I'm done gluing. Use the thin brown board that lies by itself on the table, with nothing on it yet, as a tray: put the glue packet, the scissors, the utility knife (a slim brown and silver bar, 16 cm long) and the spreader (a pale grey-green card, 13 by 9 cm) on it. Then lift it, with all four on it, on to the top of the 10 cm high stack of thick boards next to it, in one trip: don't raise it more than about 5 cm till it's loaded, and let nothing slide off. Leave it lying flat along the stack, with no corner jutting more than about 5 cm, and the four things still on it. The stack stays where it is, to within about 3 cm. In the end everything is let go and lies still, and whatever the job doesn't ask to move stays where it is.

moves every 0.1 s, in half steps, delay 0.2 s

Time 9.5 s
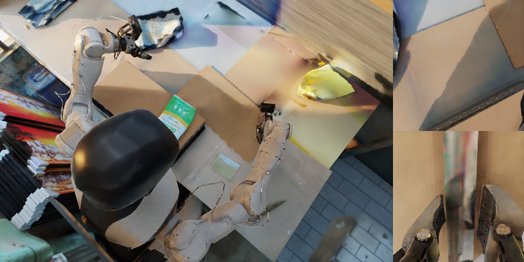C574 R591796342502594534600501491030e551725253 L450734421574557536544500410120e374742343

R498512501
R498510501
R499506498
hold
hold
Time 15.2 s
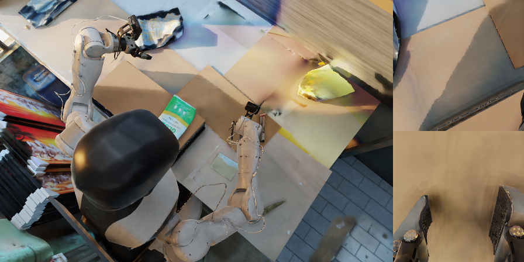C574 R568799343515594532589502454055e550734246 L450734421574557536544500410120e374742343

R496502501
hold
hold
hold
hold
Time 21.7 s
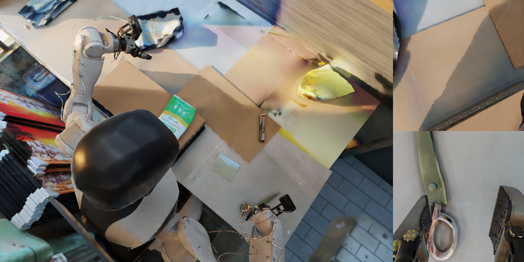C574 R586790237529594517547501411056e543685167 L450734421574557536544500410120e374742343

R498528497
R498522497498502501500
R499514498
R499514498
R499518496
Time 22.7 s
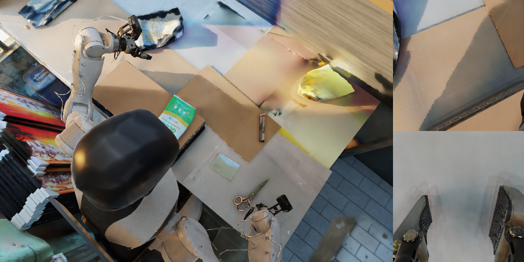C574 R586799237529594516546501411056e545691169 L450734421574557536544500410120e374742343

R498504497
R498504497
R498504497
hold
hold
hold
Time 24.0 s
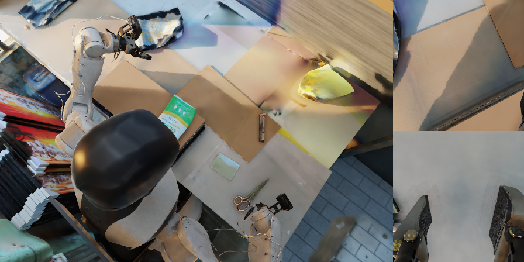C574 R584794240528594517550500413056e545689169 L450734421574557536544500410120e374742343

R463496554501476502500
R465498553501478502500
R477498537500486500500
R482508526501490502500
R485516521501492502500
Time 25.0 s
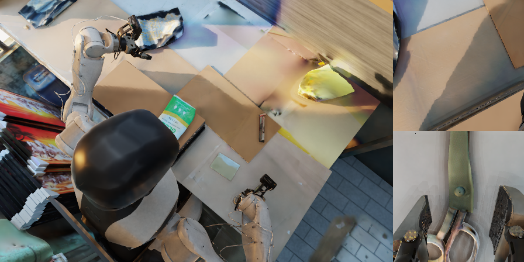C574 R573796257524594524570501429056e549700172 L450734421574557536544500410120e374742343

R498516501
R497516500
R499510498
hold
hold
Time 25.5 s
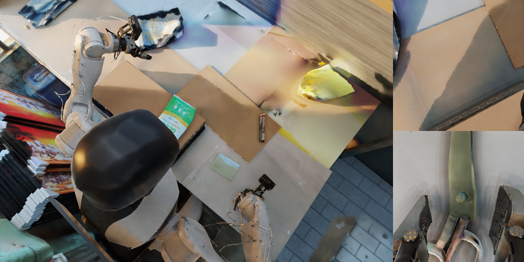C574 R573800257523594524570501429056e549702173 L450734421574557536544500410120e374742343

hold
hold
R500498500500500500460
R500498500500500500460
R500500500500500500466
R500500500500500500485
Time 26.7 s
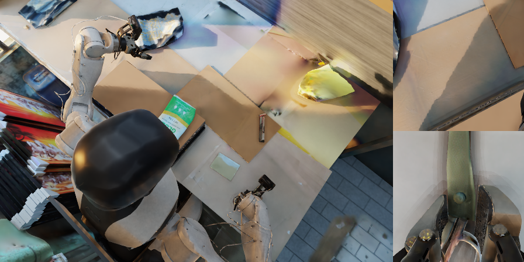C574 R573799256523594524570501429025e549701173 L450734421574557536544500410120e374742343

R504470505
R506486505
R502496503
R502496503
R502496503
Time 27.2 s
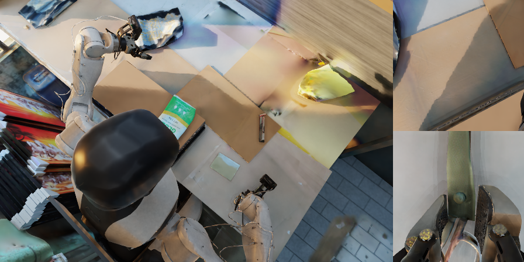C574 R573794256523594524570501429025e548698172 L450734421574557536544500410120e374742343

R502496503
R502496503
R502496503
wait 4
R495498511500492500490
R491496522500484500490
R487494539501476502490
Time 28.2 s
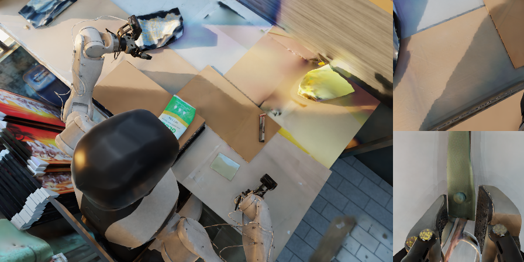C574 R573793257523594524571501430025e549699172 L450734421574557536544500410120e374742343

R486492548501470502490
R486490555502466499490
R485490558502464499490
R484492559501464502490
R484494559500464500490
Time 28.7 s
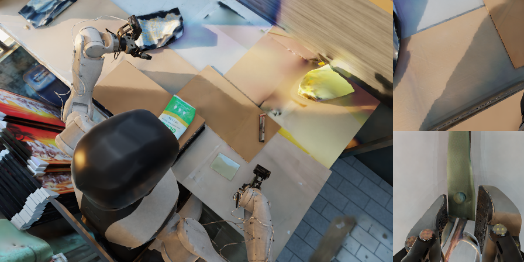C574 R570792265517594529585501448025e550704175 L450734421574557536544500410120e374742343

R484498559502464499490
R482500560503464500490
R483502557501464502490
R483502557500464500490
R483502557500464500490
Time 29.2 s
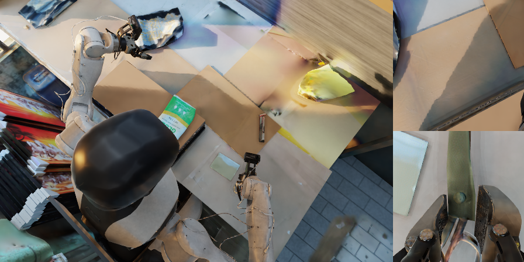C574 R564791281504594533599501484025e554716184 L450734421574557536544500410120e374742343

R481502559501464502490
R483502557501464502490
R483502557500464500490
R483502557500464500490
R481500559500464500490
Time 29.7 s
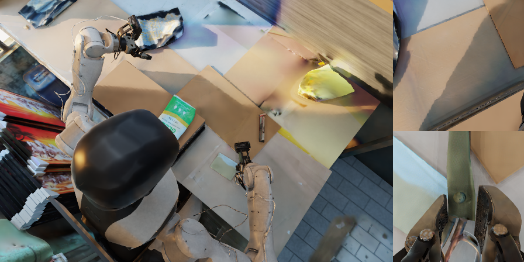C574 R560791294493594533599502515025e556724195 L450734421574557536544500410120e374742343

R483502557500464500490
R481502559501464502490
R481502556500464500490
R481500556500464500490
R481500559500464500490
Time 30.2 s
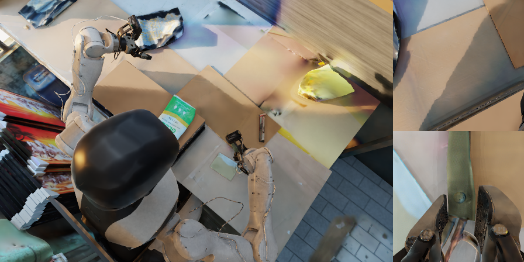C574 R555791309481594528586502551025e558729213 L450734421574557536544500410120e374742343

R481502559500464500490
R480502557500464500490e504474576
R481502556500464500490e504466576
R495500534499478498490
R494504529499482498490
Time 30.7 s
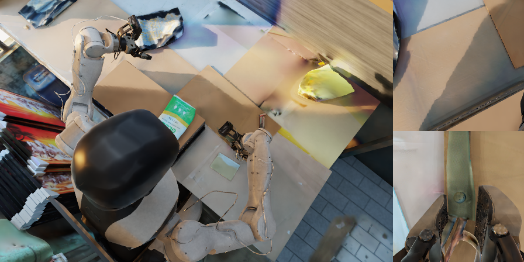C574 R550792322473594522567502574025e558729230 L450734421574557536544500410120e374742343

R490512530500478500490
R493508530500480497490
R514512512497488492490
R512520503496496495490e496472525
R506522501
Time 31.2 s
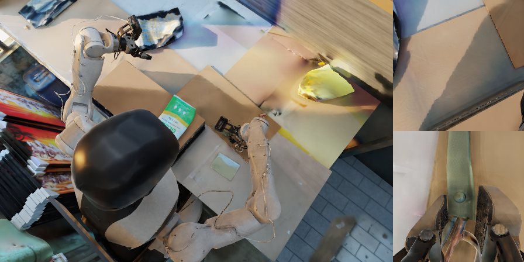C574 R546793331468593517549501587025e560713244 L450734421574557536544500410120e374742343

R501518502
R497518502500498500490
R498514501e497488512
R497514500e498484514
R504514499
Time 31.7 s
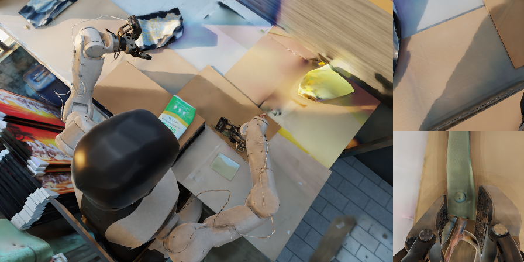C574 R547797332469594515548501588025e559711247 L450734421574557536544500410120e374742343

R503508500
R500504500
hold
hold
hold
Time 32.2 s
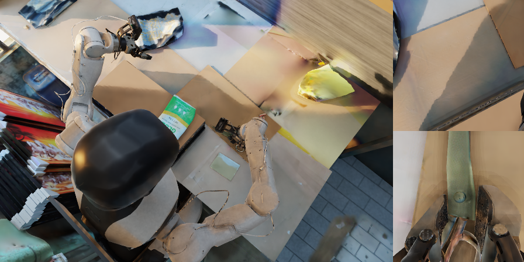C574 R547799332469594515548501588025e559709249 L450734421574557536544500410120e374742343

R499502498500500500540
R499502498500500500540
R499502498500500500540
R500502500500500500540
R500500500500500500535
R502502499500500500522
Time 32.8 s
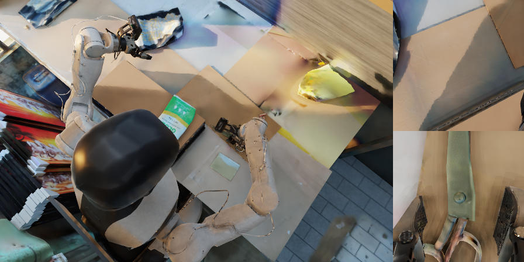C574 R547799332469594515548501588071e559709249 L450734421574557536544500410120e374742343

R502502499500500500508
hold
hold
hold
hold
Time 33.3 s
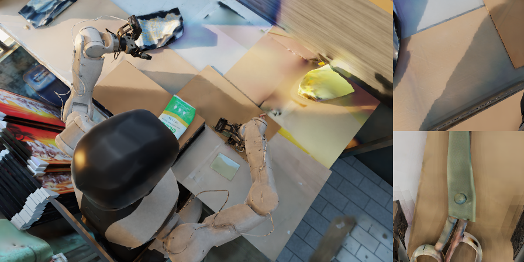C574 R547799332469594515548501588099e559709248 L450734421574557536544500410120e374742343

R500480500
R500460500
R498438484498500497500
R494430465497500492500
R491454447495502489500e521440457
R487482435493502488500e517454455
R488496429491500487500
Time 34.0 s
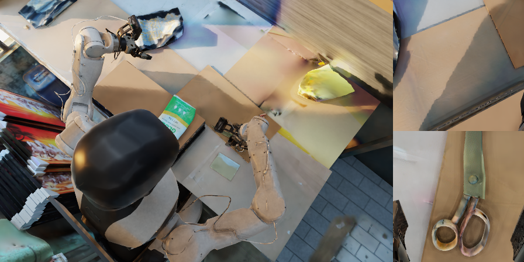C574 R546788327472595514549502587099e562701244 L450734421574557536544500410120e374742343

R485496429492502489500
R483496430493502488500
R483498430493502490500
R484496437494502492500
R487498445494502492500
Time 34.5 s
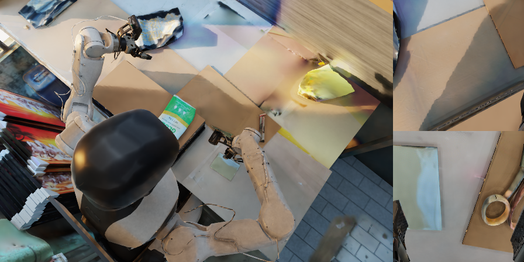C574 R543787310483598508551502586099e565694233 L450734421574557536544500410120e374742343

R490498455495502494500
R491498464496502495500
R493498473496500495500
R493498478
R496498481498502497500
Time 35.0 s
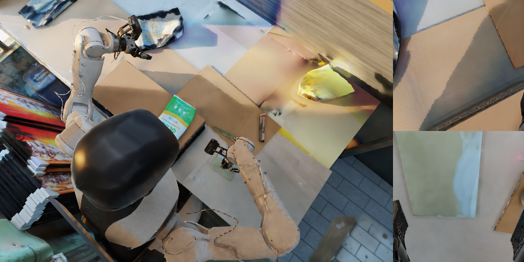C574 R541786298489599504553503585099e566692226 L450734421574557536544500410120e374742343

R498500484
R497500485498500497500e501508487
R498500484e501508487
R494498485
R497498490499500498500
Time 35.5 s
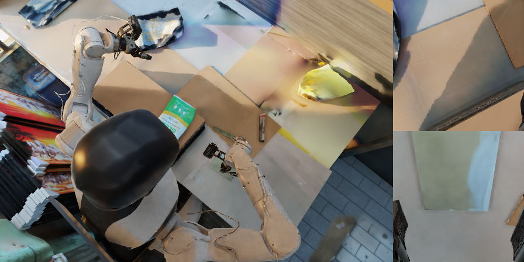C574 R540786294492600502554503584099e566692223 L450734421574557536544500410120e374742343

R499498496
hold
hold
hold
hold
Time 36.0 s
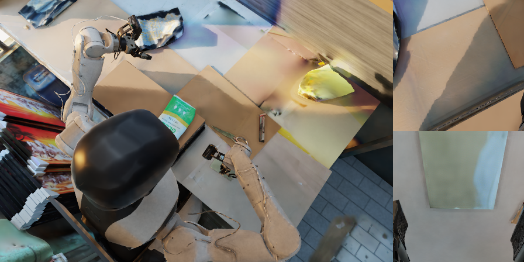C574 R539786292493600501554503584099e566693222 L450734421574557536544500410120e374742343

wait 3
R508516494
R518530487502502499500
R523542481
R523542483
R519538486
R510522490
R505520494
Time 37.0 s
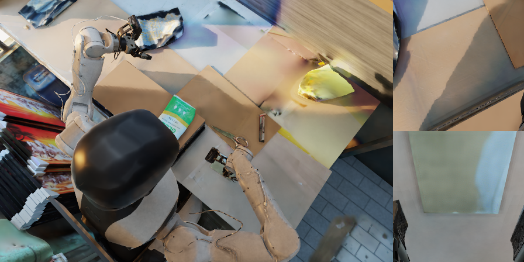C574 R544794289494600502554502584099e566696220 L450734421574557536544500410120e374742343

R503522498
R505524496
R502518499
R502516499
R500516500e499518498
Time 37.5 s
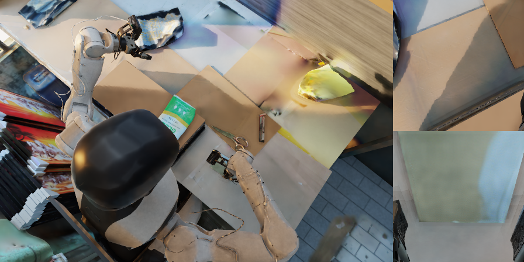C574 R545799288493600502555502584099e566698219 L450734421574557536544500410120e374742343

R500512500e499516498
R500508500
R503506500
R503506500
R502508499
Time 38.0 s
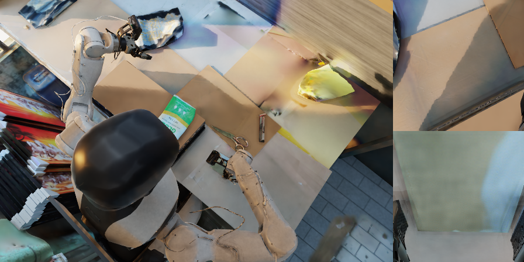C574 R545801288493600502554502584099e566700220 L450734421574557536544500410120e374742343

R502508499
R500508497
R499506496
R499506496
R499506496
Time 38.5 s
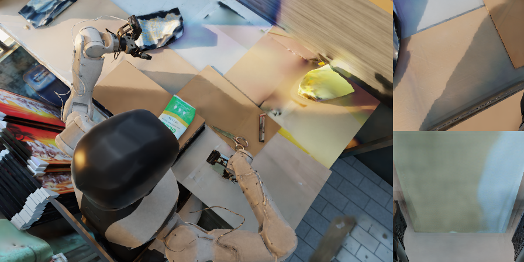C574 R545802289494600502555502584101e566701220 L450734421574557536544500410120e374742343

R499506496
R499506496
R499506496
R499506496
R499506496
R499506496
R499506496
R499506496
R499502496498500501482
R499496496498500501482
R501496494497502500487
R501500494
hold
R500500497
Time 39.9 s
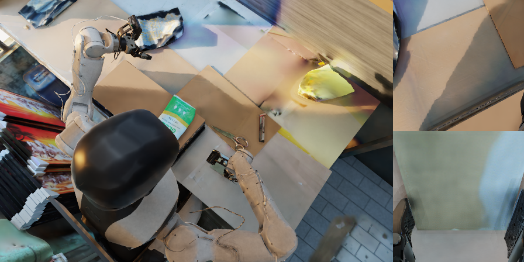C574 R545801288494600502555502583087e566700220 L450734421574557536544500410120e374742343

R500496497
R499494498
R501488502
R503482500
R503472500
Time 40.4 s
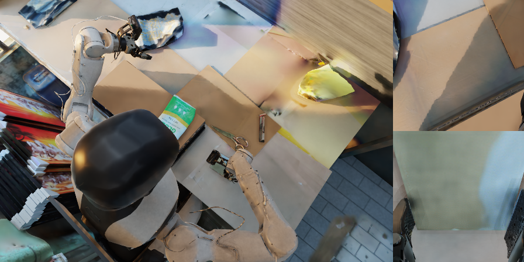C574 R545800288494600501555503583087e566700220 L450734421574557536544500410120e374742343

R501464502
R501476504
R504490505
hold
hold
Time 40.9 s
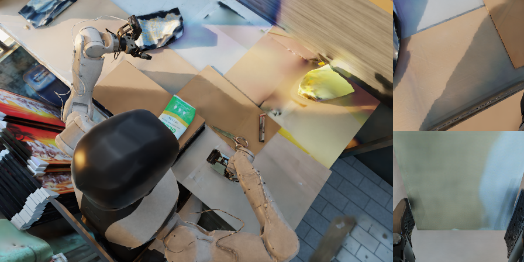C574 R545795288494600501555503583087e566697218 L450734421574557536544500410120e374742343

R507492517501508502500 L509510498498498504460
R513488531501516502500 L517520500496496508460
R522484553502526499500 L530530497494494512460e476472515
R526482565502532499500 L538536497492492516468e469460523
R519486543502520499500 L519532496495496514480
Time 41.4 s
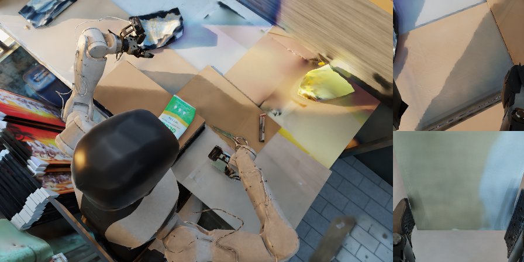C574 R546794291493600501562504578087e566697221 L452737421571561537547499412083e374741344

R519494543502520499500 L526536495493496515491
R523498558500530500500 L537542500491490519500e496460535
R518498549502522499500 L534532495494494512500e485454531
R519500546502524499500e494520532 L529534499495494516500
R523500558500532500500e489524543 L537546500490490520500
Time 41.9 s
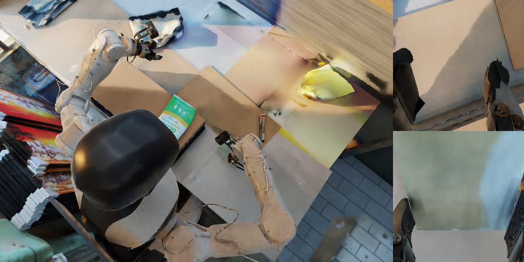C574 R551791303493600503578503563087e565697230 L459746421560571537553499415057e371734349

R516500548500522500500 L533532498494494512500
R516500548500524500500 L535530497494494512500e523474531
R523502558500532500500 L539544499491490519500e538472539
R517498547502522499500 L528532501493494515500
R517500547500524500500 L533532498492494513500
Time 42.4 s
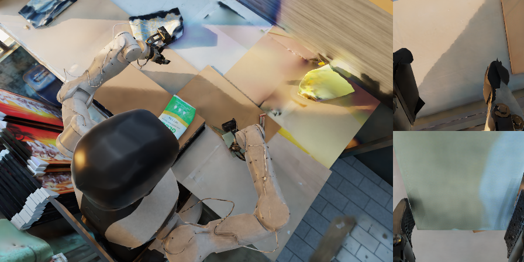C574 R556791316495600504591503541087e563700240 L468757420546582535559502420057e376728357

R523500558500532500500 L537546500490488517500e557494527
R517498547503522500500 L535536494494494512500e539484523
R516500545501522502500 L529536499495494514500
R523504558500532500500 L533548498492490516500
R516502548502524499500 L531540492492492513500
